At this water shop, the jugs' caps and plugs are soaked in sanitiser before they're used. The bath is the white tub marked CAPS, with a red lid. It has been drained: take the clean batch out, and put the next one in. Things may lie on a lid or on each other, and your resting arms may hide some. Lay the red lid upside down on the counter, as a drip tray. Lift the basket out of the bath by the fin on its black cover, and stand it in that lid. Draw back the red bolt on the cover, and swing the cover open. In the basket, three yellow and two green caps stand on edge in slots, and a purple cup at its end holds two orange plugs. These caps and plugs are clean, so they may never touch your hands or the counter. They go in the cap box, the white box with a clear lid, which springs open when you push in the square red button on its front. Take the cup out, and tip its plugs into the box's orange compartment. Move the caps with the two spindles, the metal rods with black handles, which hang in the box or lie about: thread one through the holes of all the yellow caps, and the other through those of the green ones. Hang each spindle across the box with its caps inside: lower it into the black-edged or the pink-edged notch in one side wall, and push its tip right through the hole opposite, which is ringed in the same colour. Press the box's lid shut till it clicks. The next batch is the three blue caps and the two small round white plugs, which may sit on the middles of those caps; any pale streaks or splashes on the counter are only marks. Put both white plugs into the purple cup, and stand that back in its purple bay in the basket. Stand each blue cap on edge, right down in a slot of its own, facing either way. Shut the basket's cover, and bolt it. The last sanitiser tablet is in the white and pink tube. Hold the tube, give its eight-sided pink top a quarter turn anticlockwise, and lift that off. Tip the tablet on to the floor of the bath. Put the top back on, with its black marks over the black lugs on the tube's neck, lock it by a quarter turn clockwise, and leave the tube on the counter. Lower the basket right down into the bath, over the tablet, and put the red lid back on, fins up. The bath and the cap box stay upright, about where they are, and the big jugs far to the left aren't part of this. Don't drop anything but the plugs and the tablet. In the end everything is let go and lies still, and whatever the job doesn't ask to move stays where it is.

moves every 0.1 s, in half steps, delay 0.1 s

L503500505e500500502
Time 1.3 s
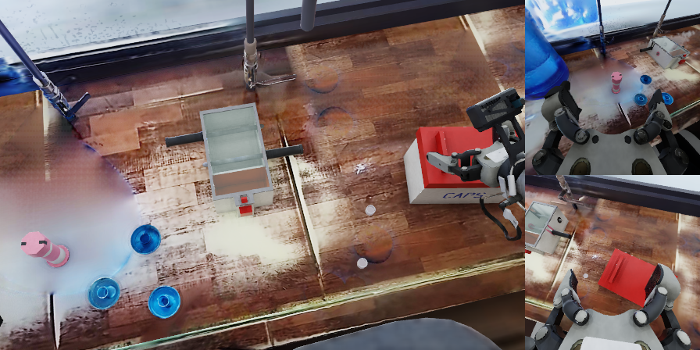C568 R579673336464557573589499546121e620687233 L390671268515526595599500484121e437692169

L512502514498502498500e497500504
L526504530497506495500e494500509
L537506546497508493500e490500513
L551508559495510491500e489500517
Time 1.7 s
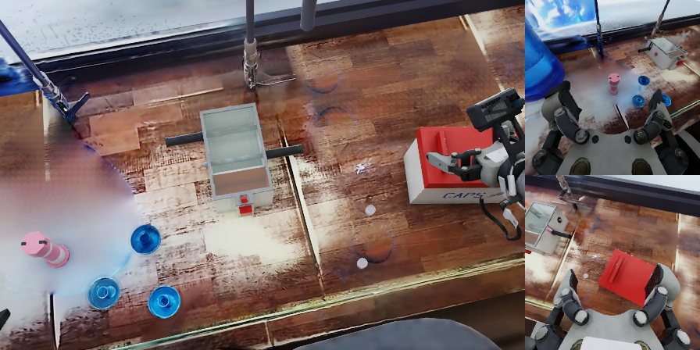C568 R579673336464557573589499546121e620687233 L396673275519528594598495481121e436692171

L566510567493512491500e487500520
L579510575493512493500e484500522
L591514579493514493500e484500524
L603516579491514493500e481498527
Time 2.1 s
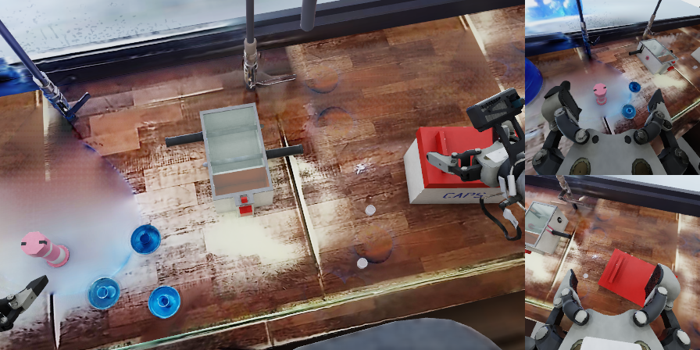C568 R579673336464557573589499546121e620687233 L409675287527531591596489475121e434692175

L611518576489514494500e481498529
L620520572490514498500e479496531
L625524566490514500500e479496531
L631528557490514500500e479494531
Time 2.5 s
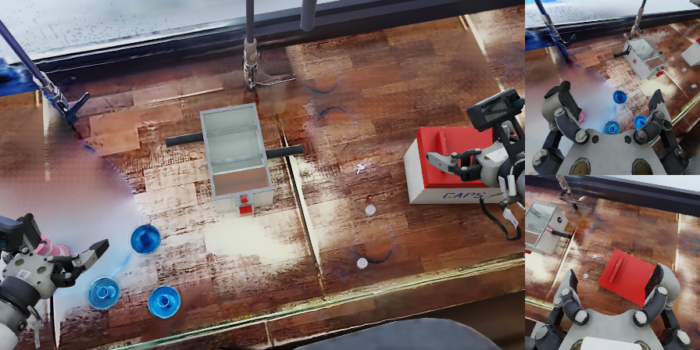C568 R579673336464557573589499546121e620687233 L431680302534537586594483470121e430691180

L632528547489512502500e479494531
L630532535491510507500e481492529
L630532525493510509500e481492527
L623536513494510509500e482490525
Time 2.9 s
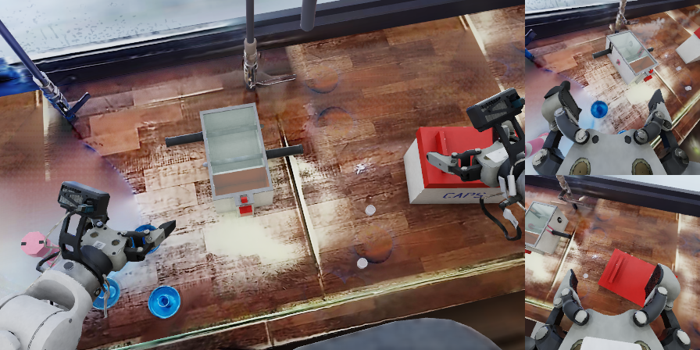C568 R579673336464557573589499546121e620687233 L455687310537545581593484466121e426690186

L617536502496508510500e482490523
L606536495498508510500e482490522
L599534487500508512500e482490522
L586534481500506512500e483490520
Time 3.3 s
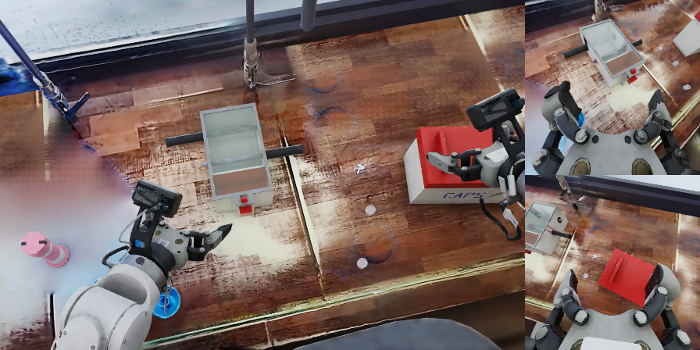C568 R579673336464557573589499546121e620687233 L478695310537549579592491463121e422688191

L579530476500506510500e485490518
L567528474503506509500e486490514
L557524475503504509500e488492512
L544522477501504508500e490492511
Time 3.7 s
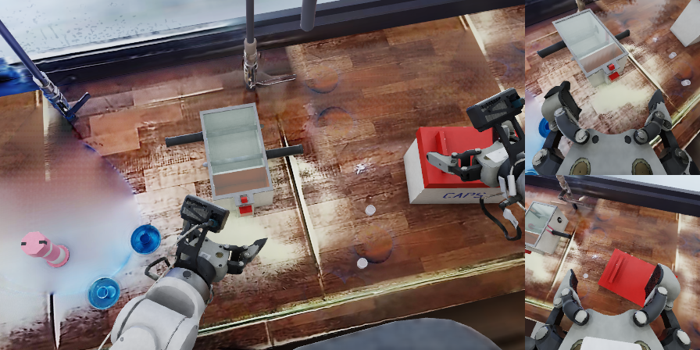C568 R579673336464557573589499546121e620687233 L489700306535550579592497461121e420686193

L536514479503504507500e493494509
L523510485e493494505
L514508490e495496503
L505502497e498498502
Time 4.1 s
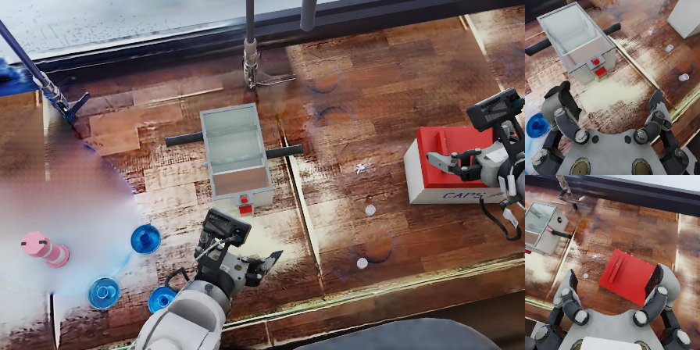C568 R579673336464557573589499546121e620687233 L494703302535550579591500460121e419686195

hold
hold
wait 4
R522500512488510498460 L499506504500500500460
R547500526475518494460 L499514508500500500460
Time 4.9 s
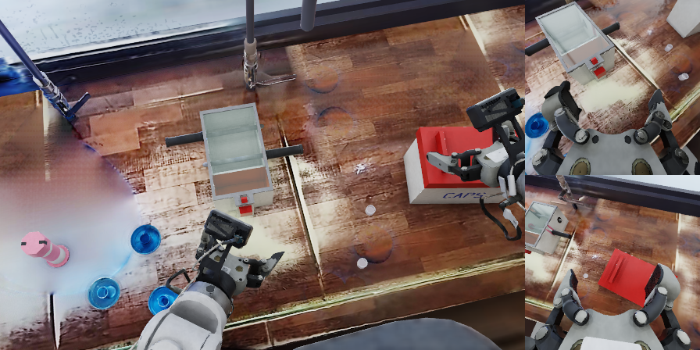C568 R581673337465560572590500543109e622684235 L494703303535550579591500460110e419685195

R558494529471522491460e558422556 L498520510500500500460
R560492528473522492460e568406545 L501518508500500500460
R568498519472522487460 L501518508498500500460
R569500513469522489474 L501520508498502500460
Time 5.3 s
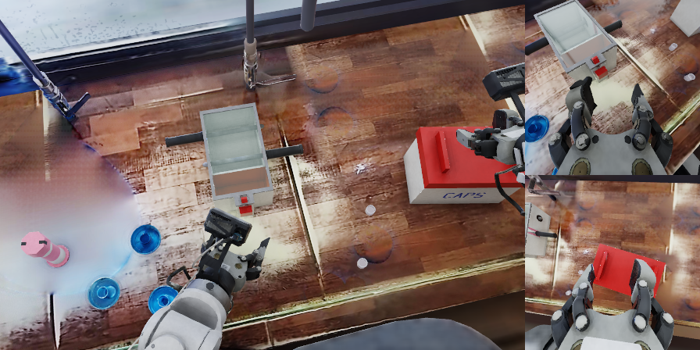C568 R593674342480578560596504527044e633667244 L493706305535550579591500460042e419686195

R572498505471522489490e560380516 L500518510500502500460
R579500498472524487500e551378508 L498518510500500500465
R580502494472524487500 L500518510500500500481
R574502494473522490500 L500518510
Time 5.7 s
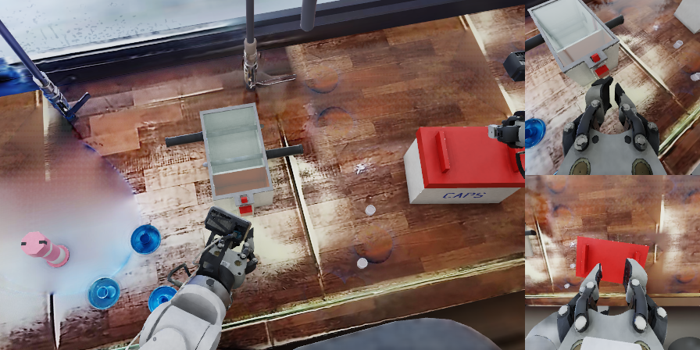C568 R605676341493590543599503511038e641650247 L493710307535550579591500459000e420686195

R547498495485514494500 L501512506
R537504498491510494500 L501512506
R527518494490508498500 L501512506
R525520494490508498500 L501512506
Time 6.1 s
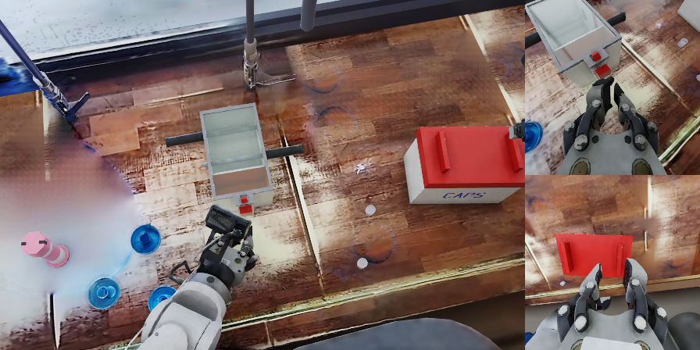C568 R612678340498593537600501505038e642642248 L492712308535550579591501459000e421687196

R515520496494506499500 L502506502
R506520499 L504502501
R504518501
R504518499
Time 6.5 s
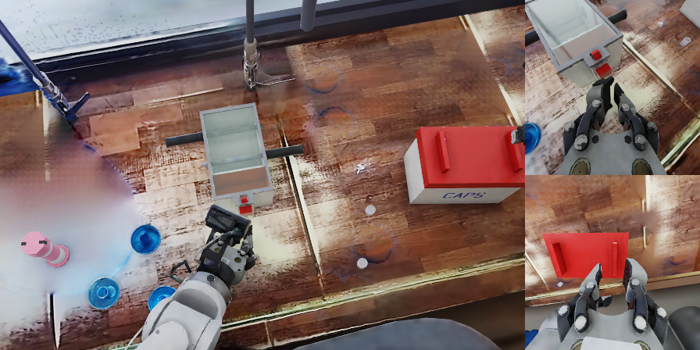C568 R613681340499594535600500503038e643641247 L493712308535550579591501459000e421687196

R504516499
R502514498
R502514498e503488496
R502514498e502486498
